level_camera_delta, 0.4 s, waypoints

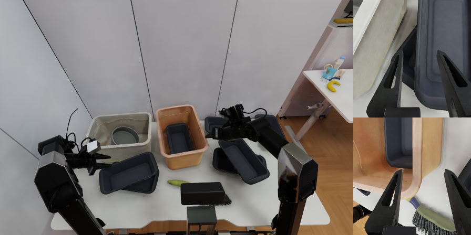R 141 615 456, -51 77 39, 86 49 16, 51. L -326 665 372, 68 65 34, 45 -1 -89, 41. Camera 815, -2 72 69, 100 3 0

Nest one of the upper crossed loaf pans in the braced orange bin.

R495501503498499501499 L493501502499499500502
